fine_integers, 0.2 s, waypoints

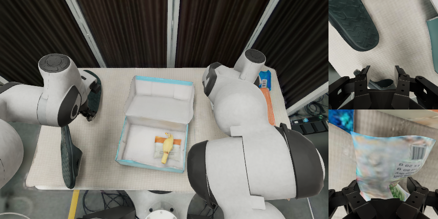R 631 -256 41, -1 0 -100, -95 -32 1, 81. L 437 341 185, -4 16 -99, -39 -91 -13, 44. Camera 189 -9 903, 39 5 -92, 11 -99 -1
63121,-25570,4147,25526,-18283,-162,8099,43719,34102,18514,-29342,5845,1099,4389

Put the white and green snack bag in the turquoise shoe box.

63136,-25562,4261,25537,-18274,-187,6963,43719,34105,18505,-29338,5850,1100,4398
